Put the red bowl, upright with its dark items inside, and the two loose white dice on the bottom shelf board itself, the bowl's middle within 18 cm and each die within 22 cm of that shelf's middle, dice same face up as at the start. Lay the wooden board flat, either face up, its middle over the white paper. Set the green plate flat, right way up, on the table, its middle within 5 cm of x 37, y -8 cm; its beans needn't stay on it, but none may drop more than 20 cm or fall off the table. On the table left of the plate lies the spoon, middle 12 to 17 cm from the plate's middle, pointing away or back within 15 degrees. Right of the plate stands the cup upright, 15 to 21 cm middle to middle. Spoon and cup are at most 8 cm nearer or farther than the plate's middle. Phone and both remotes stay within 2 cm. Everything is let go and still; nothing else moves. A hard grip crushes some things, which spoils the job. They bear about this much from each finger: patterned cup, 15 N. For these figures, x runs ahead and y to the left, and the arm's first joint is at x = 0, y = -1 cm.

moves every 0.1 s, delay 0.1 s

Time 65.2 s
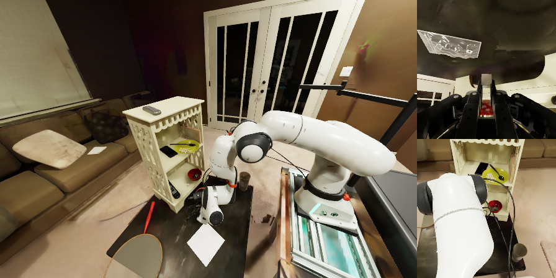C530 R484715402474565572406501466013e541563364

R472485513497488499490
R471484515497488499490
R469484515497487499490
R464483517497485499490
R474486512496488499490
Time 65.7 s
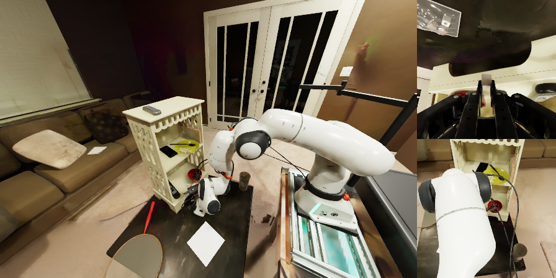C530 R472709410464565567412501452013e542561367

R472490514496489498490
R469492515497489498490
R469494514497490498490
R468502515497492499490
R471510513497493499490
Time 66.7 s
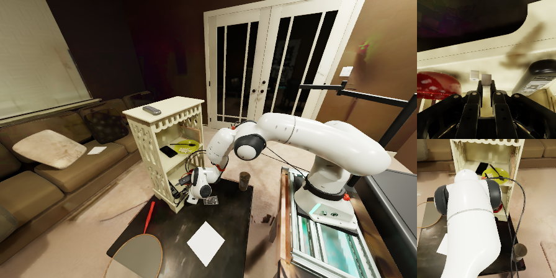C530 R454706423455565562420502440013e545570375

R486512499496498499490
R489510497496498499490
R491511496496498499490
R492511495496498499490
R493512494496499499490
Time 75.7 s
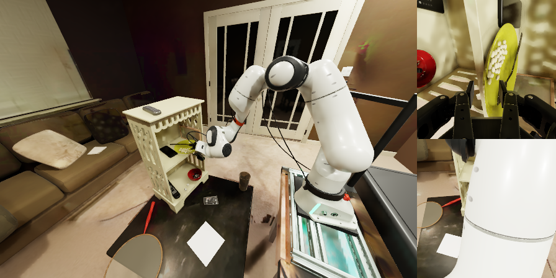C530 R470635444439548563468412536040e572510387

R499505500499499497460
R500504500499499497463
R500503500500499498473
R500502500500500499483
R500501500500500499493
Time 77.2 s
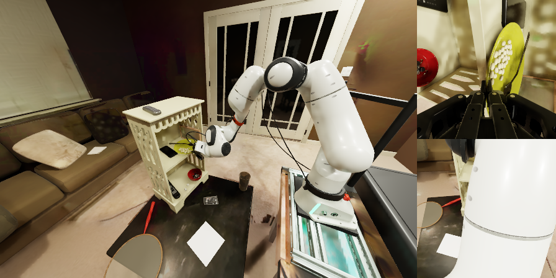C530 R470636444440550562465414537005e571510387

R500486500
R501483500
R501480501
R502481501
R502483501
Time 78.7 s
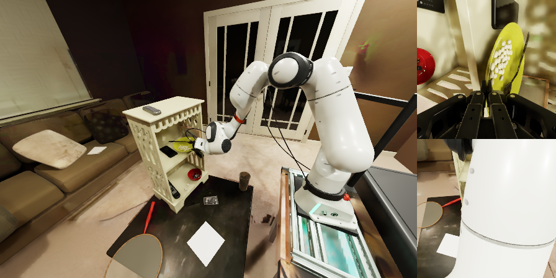C530 R470631443440551562465414536005e573507386

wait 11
R503500496
R507500491
R517500480
R525499471
R532497464
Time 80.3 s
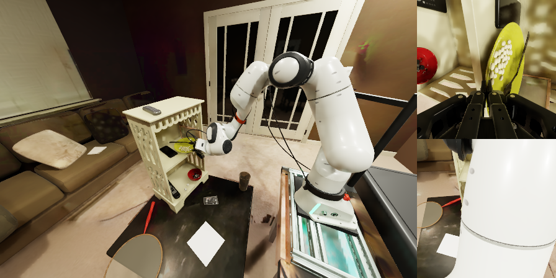C530 R472632441441551562465414537005e574507385

R536494460
R530492468
R531491468
R532491466
R526492471
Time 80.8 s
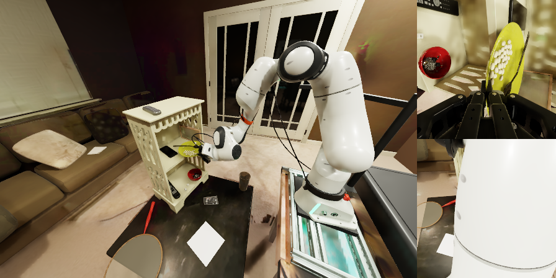C530 R482633430441551562464414537005e578501381

R528492468
R530492466
R525492472
R529496471501502501496
R531499470501504502496
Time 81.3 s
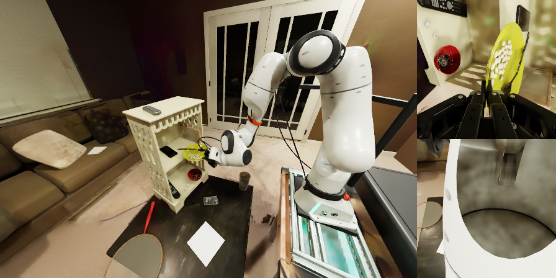C530 R491633420441552562464414537005e581496375

R526500474501503502496
R528507474500506502496
R530512477500509501496
R528513479500510501496
R528519479500511501496
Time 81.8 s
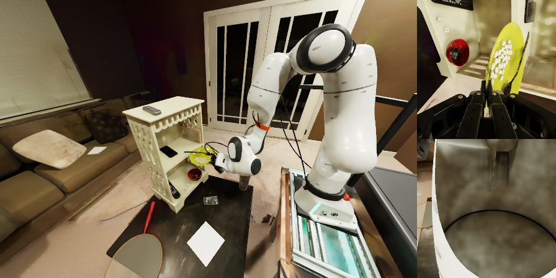C530 R503636412447552567468414540005e582495372

R528526480499513501496
R526529481499513501496
R525535481499514501496
R525538481499515501496
R522536483499514501496
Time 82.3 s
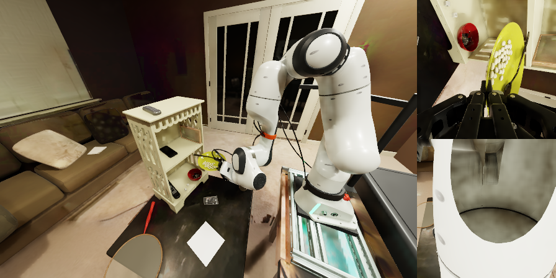C530 R514644406460552575475415546005e576498371

R520539483499514501496
R518541484499515501496
R514538486499514501496
R513542485499515501496
R513545485499516501496
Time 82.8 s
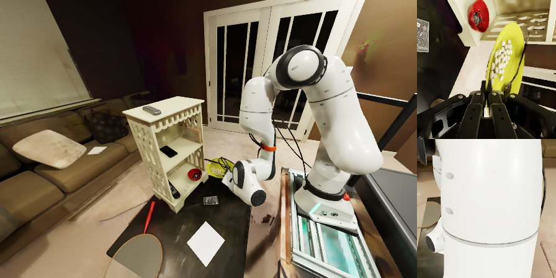C530 R525656402475553581485415551005e566507372

R511541487500514501496
R511545486500515501496
R512547486500516501496
R510543488500515501496
R509546488500515500496
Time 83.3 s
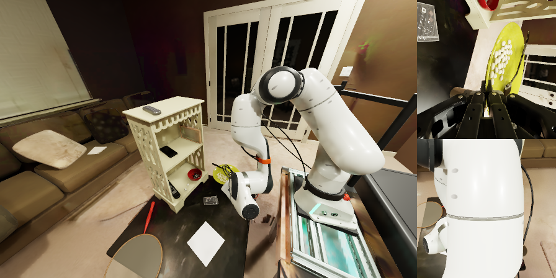C530 R531670398491554583496416554005e557520373

R509549488500516500496
R507544490500515500496
R507547490500515501496
R507550490500516501496
R506546492501515500496
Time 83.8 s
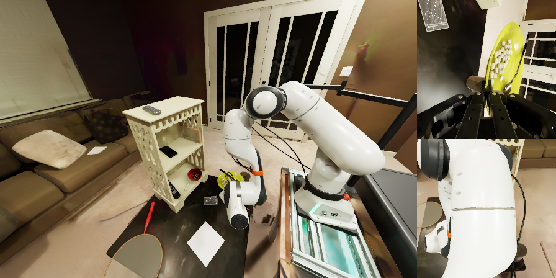C530 R536684395508556582506417556004e550534376

R505549493501516500496
R505552494501517500496
R504548495501515500496
R504551497501515500496
R504554497501516500496
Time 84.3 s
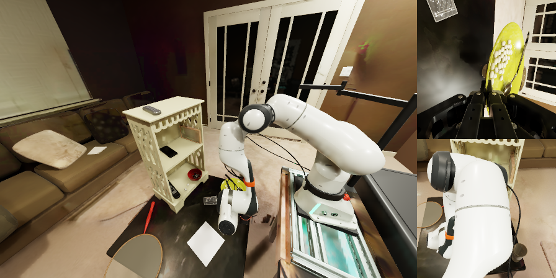C530 R538698392524558578517418555004e546549377

R503550498501515500496e494552493
R502553498500515500496e496554492
R501556498500514500496
R499549497499510500496
R498550496498506501496
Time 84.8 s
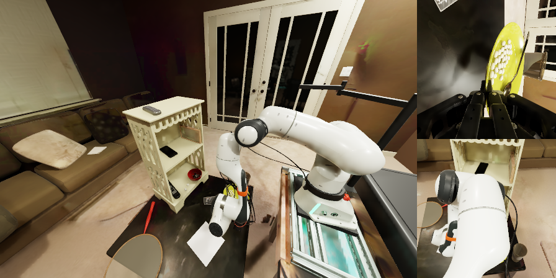C530 R540713392538558572528418551004e545564378

R498550496497504501496
R498547497497502501496
R498544498e500535482
R498537499e499528480
R497530499
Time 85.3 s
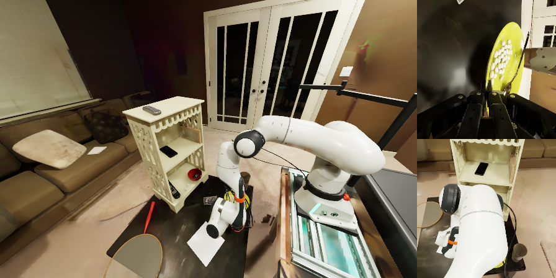C530 R540727391542560568532420551004e546576377

R496522498
R497518498
R498515499
R499512500
R500510501498498500516
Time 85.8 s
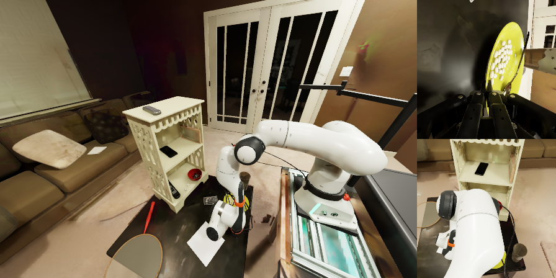C530 R539731391542560568532420551004e546580374

R501508501498498500516
R501505501499498499515e496499487
R500503500499498499505e495497486
R497502496
R493501493
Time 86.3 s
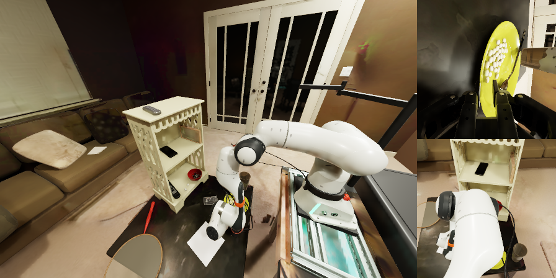C530 R540732391543560568532420551020e546580373

R491501490
R491502489
R493502490
R494503490e496499483
R494503490e496499482
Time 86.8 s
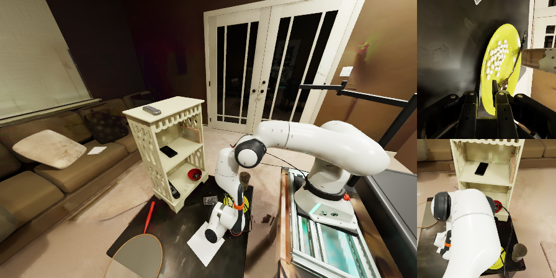C530 R538731388542560568532420551020e545580370

R493503491
R493503493
R494504494
R496504497
R498505499
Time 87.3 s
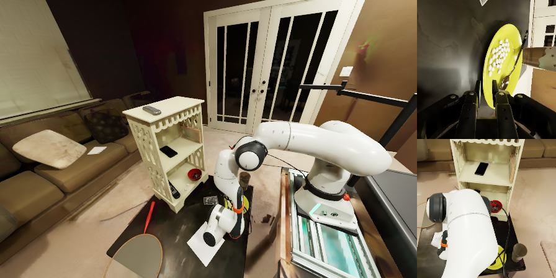C530 R536730385542560568532420551020e544580366

R498505500
R499505500
R499505500
R499505500
R499504500
R499504499
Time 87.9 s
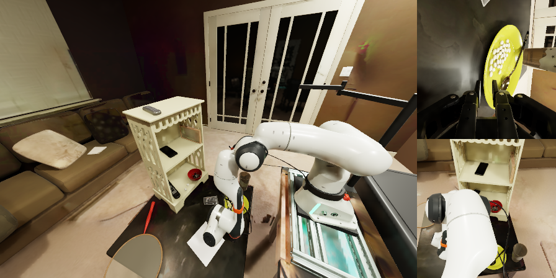C530 R536731385542560568531420551020e544580366

R499503499
hold
hold
hold
hold
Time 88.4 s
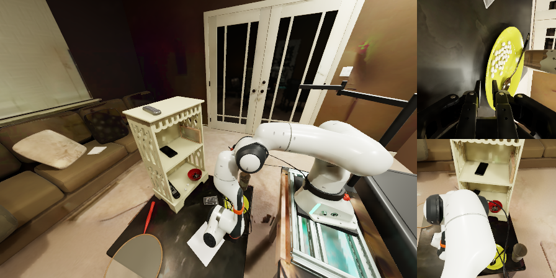C530 R535731385541560568531420552020e543579364

R501501500
R501501500
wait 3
R500493498
R498486496
R496471492
R494457489499499500500
R496450491498496498500
R500447495498492495500e494446499
R506456504497487492500e496453500
R511467511496482490500
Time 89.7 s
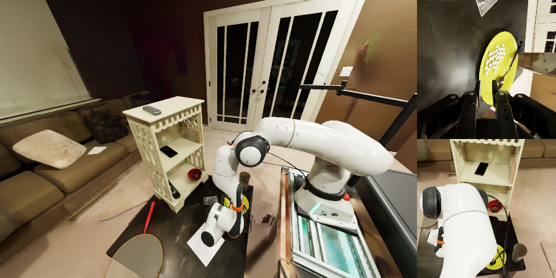C530 R532723382539562568528422556020e542572364

R513478517495478489500
R512485520494475489500
R510489522493473489500
R509490521493473489500
R507489520493473489500
